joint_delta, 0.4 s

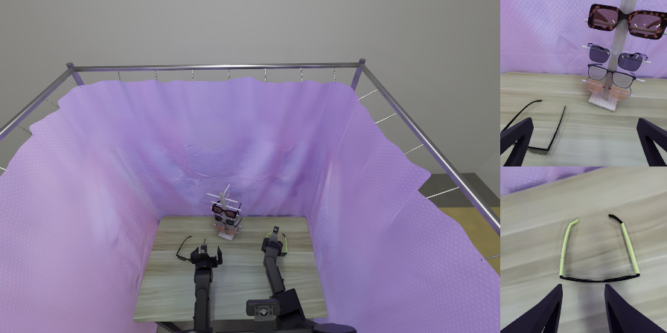R joints -19 -11 14 -81 10 -32 67, 506 -99 142, 56 -12 -82, -29 -96 -5, 40. L joints -1 -4 2 112 5 0 -43, 445 235 243, 93 1 -37, 2 -100 1, 99. Camera -48 44 1371, 68 -2 -73, -3 -100 0

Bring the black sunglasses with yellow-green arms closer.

R426478517664472450489499 L500500500500500500500499
